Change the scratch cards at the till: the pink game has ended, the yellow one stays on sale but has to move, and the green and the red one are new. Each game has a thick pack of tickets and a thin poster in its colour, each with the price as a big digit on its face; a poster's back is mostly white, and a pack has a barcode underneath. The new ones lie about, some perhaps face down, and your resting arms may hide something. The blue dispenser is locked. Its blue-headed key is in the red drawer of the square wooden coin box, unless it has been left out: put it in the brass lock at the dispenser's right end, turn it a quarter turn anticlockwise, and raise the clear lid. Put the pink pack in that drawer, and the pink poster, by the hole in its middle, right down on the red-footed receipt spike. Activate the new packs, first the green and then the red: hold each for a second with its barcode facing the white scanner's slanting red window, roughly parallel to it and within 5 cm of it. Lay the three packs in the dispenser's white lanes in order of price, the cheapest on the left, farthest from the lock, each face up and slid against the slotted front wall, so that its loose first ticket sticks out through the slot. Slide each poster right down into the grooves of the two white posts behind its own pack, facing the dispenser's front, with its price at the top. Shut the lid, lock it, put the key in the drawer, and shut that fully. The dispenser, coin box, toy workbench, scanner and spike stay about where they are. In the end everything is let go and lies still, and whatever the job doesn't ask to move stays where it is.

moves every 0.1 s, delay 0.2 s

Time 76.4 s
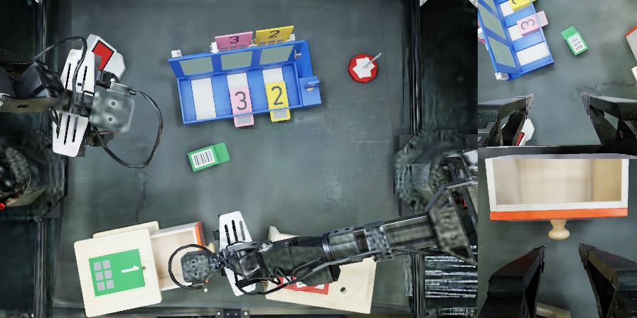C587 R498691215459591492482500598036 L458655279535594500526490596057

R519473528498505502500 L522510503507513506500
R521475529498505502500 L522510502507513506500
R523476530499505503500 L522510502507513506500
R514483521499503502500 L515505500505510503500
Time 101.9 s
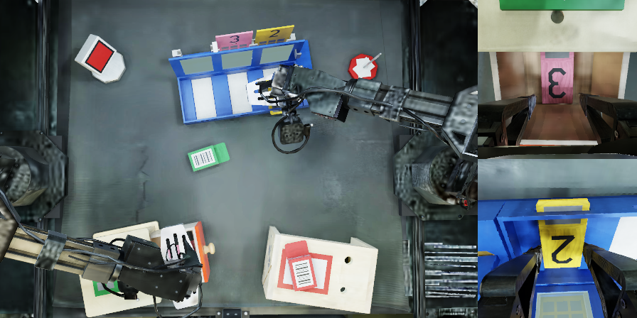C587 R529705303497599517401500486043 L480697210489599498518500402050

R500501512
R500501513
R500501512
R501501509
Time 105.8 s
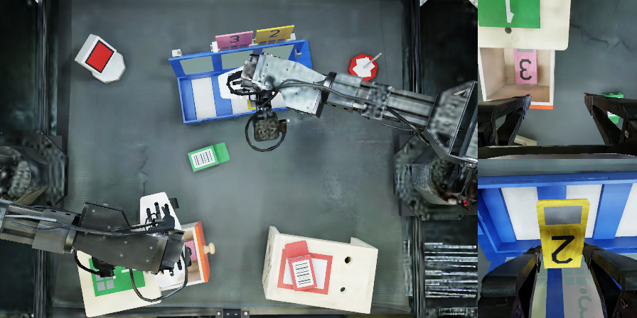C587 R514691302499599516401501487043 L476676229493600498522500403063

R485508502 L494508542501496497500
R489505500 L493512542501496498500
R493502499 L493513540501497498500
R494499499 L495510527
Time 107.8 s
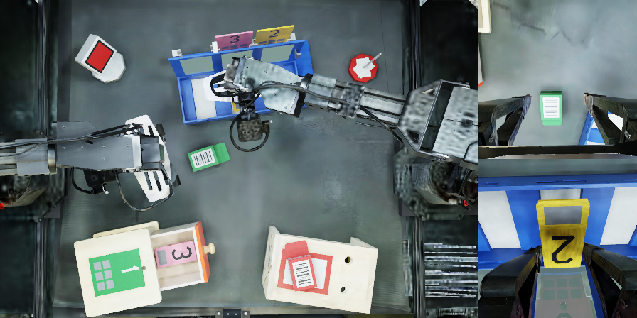C587 R508697302497599516401500486043 L471685260501600499530499404063

L498503503
L498503503
L499503502
L499502502
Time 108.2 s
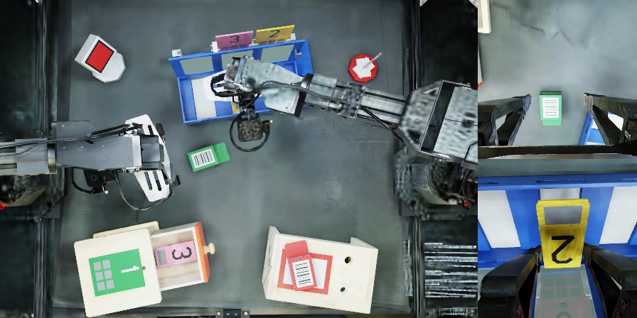C587 R508696302497599516401499486043 L471685260501600499530499404063

L500502501
hold
hold
hold
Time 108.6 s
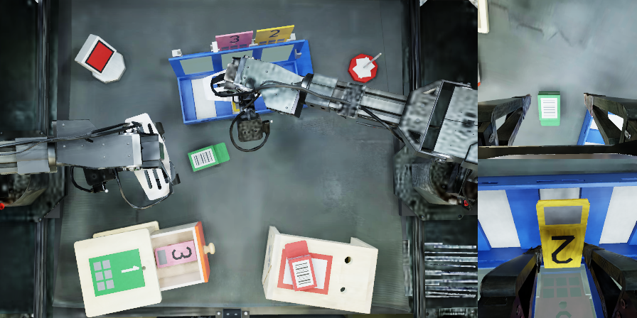C587 R508696302497599516401499486043 L471686261500600500530500405063

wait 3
R501503500
R501505501
R501509502501500499490
R502511503
R502513503
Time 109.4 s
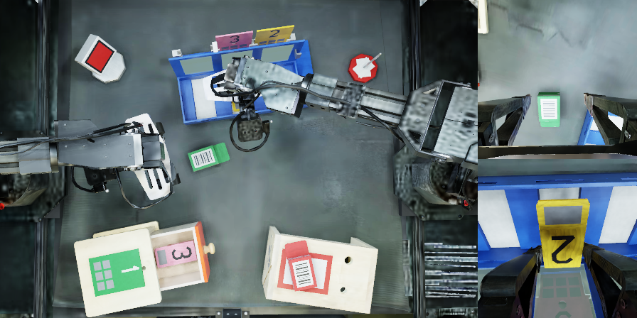C587 R508696303496599516401499486043 L471686261500600500530500405063

R503514502
R503516502
R504516502
R503514502
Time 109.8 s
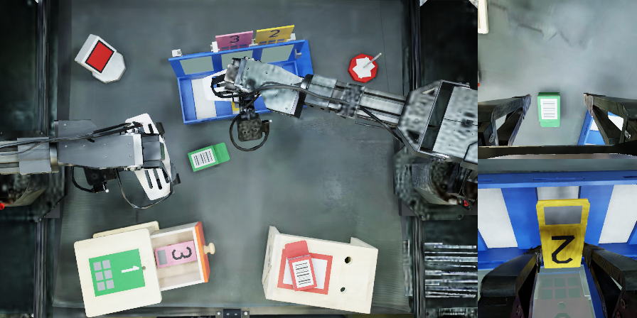C587 R508698303496598517401498485043 L471686261500600500530500405063

R504513502
R503513501
R504512501
R504510501
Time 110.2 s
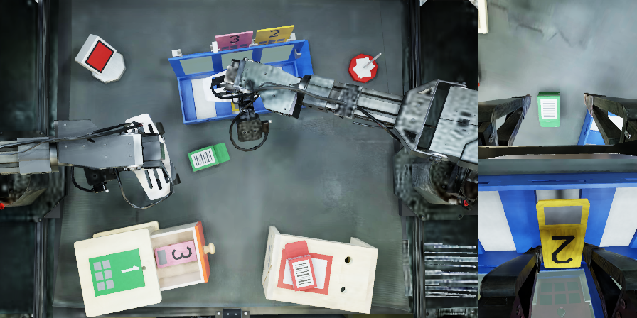C587 R507700303496598517401498485043 L471686261500600500530500405063

R504509501
R504510501
R503510501
R504510502
R503507501
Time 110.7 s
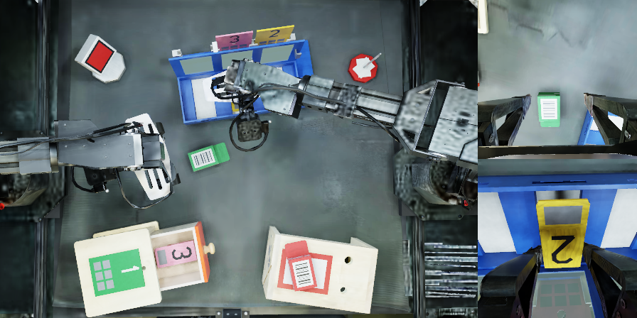C587 R508701303496599517401499485043 L471686261500600500530500405063

R502503501
R501502501
hold
hold
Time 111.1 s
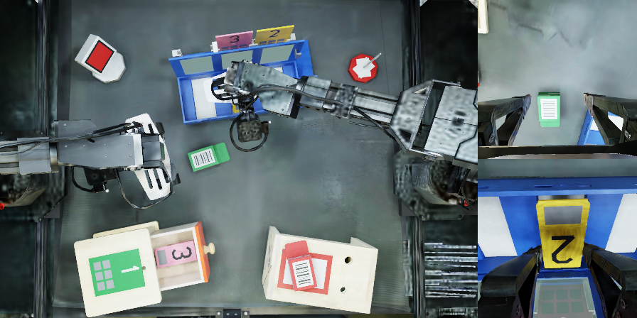C587 R508702303497599517401500485043 L471686261500600500530500405063

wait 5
R500500501500500501505
R500502499
R500503500
R501505499
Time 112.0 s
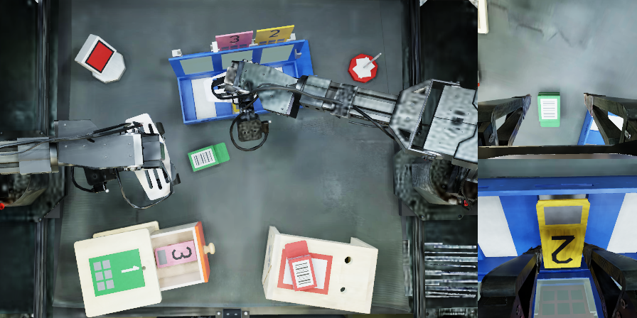C587 R508702304497599517401500485044 L471686261500600500530500405063

R501506500
R502508499
R502509499
R502508500
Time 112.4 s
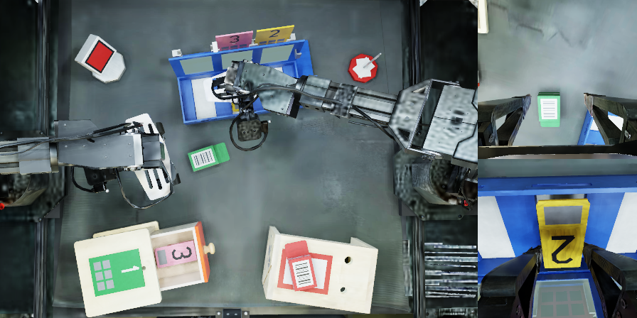C587 R508704304496599517401499485044 L471686261500600500530500405063

R502507499
R502506498
R500500500
hold
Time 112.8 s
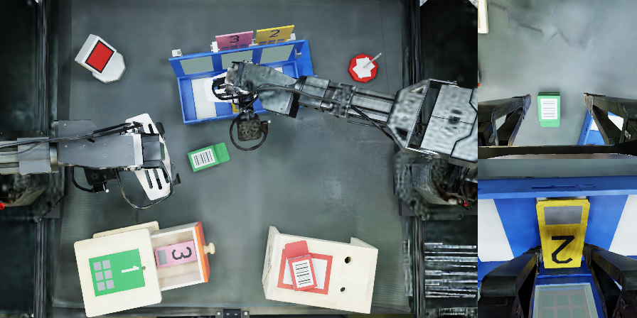C587 R508704304497599517401499486044 L471686261500600500530500405063

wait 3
R500500499
R500501498
R500501496
R500501493
R500501492
R500501491
R501501489
R502500487
R501500487
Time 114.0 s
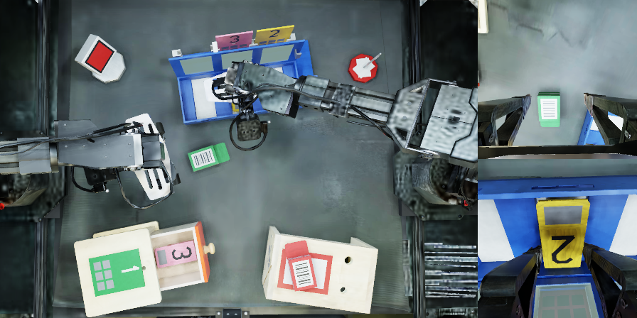C587 R508704304497598517401499487044 L471686261500600500530500405063

R501501485
R500501484
R500500482
R501501483
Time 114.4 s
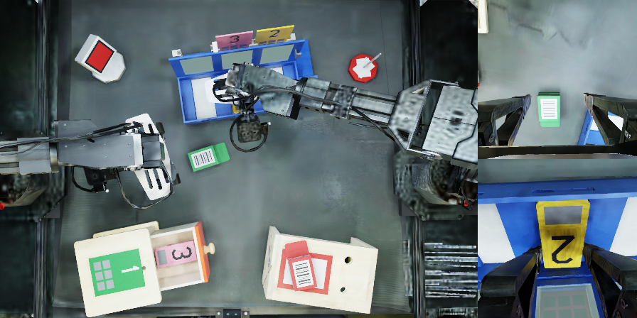C587 R508704303496598517401499487044 L471686261500600500530500405063

R501501483
R501500483
R500501482
R500501484
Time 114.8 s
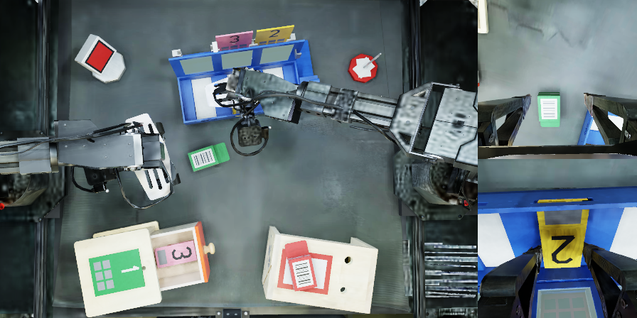C587 R509704301496598517401499487044 L471686261500600500530500405063

R500501483
R501501483
R501501481
R500501482
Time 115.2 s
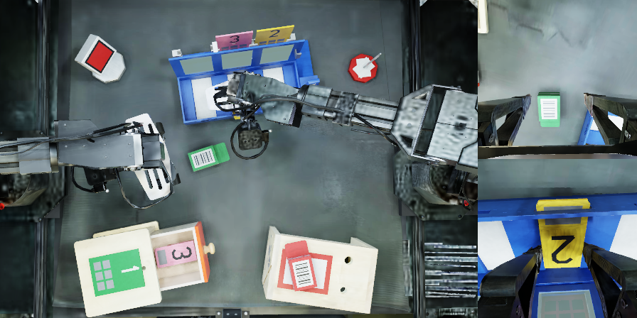C587 R509704299496598517401499487044 L471686261500600500530500405063

R500500484
R501501486
R500501487
R500501488
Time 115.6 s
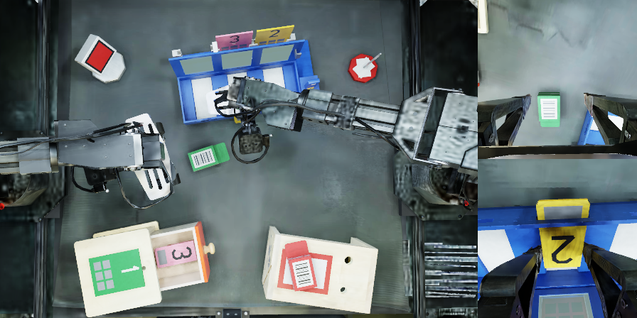C587 R509704297497598517401499487044 L471686261500600500530500405063

R500501488
R500501489
R500501491
R500500494
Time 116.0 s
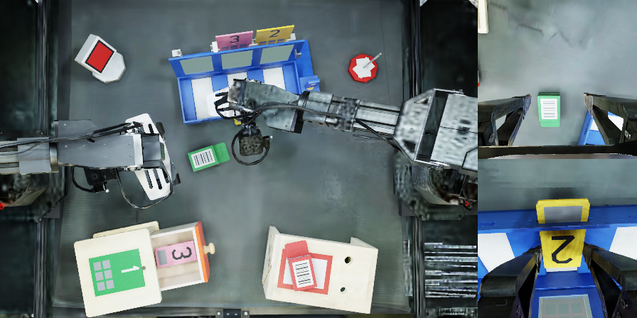C587 R509704296496598517401499486044 L471686261500600500530500405063

R500500495
R500500495
R500501496
R500501496
R500501496500500500514
R500501496500500500510
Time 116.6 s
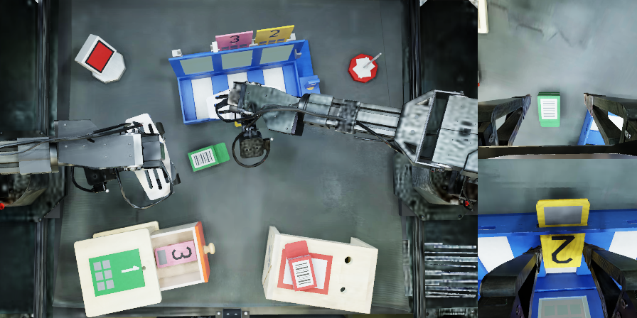C587 R509705295497598517401499486046 L471686261500600500530500405063

R499499498500499500506
R501499505
R501499506
R501499506
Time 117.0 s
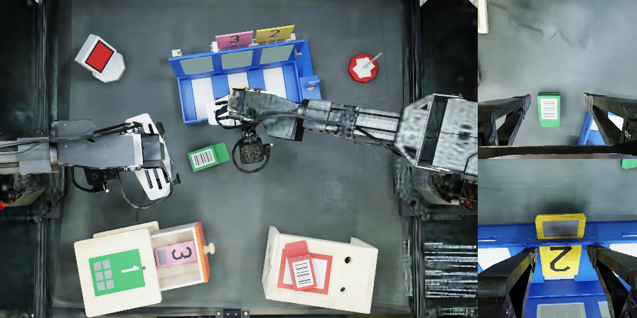C587 R509705292497599516401499485054 L471686261500600500530500405063

R501493504
R501487504
R501474503500501501500
R499462501499501503500
R497456502495500506508 L509501501
